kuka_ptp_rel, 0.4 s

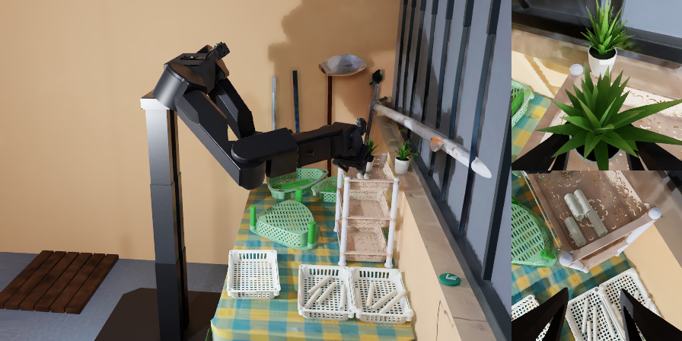R joints -58 40 53 -77 -69 36 66, 648 -183 361, 26 50 -82, 89 -46 0, 51. L joints 36 7 -34 73 -8 54 -60, 706 78 320, 80 30 -52, 36 -93 1, 50. Torso joints 36. Base. Camera 523 -1746 921, -11 93 -34, 99 11 0

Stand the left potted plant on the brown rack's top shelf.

R: GRIP(52.8)
L: PTP_REL {A1 0.00, A2 -0.20, A3 -0.28, A4 0.00, A5 0.02, A6 0.07, A7 0.04}
L: GRIP(68.1)
